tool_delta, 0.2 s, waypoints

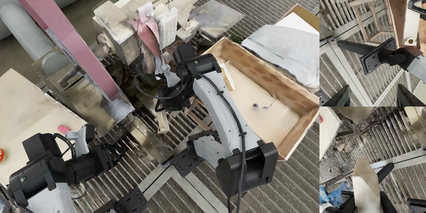R -4 635 230, -55 82 -15, 80 57 16, 19. L -128 589 76, 59 71 39, 67 -70 25, 48. Camera 821, -1 94 35, 100 1 0

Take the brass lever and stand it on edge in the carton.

R525559448481509468481 L501499499499500499501
